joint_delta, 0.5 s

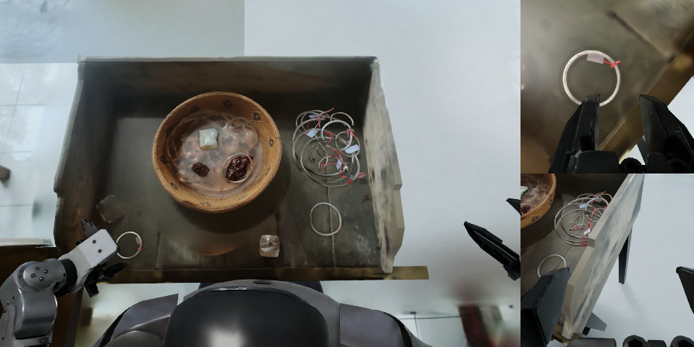R joints 35 -67 -80 -2 37 51 86, 170 -347 229, 72 41 -56, 46 -88 -6, 81. L joints 59 53 52 -32 -17 20 -70, 84 287 48, 26 -32 -91, -77 -64 0, 29. Camera 74 -1 665, 32 2 -95, 5 -100 0

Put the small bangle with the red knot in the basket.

L487500453493515506536499
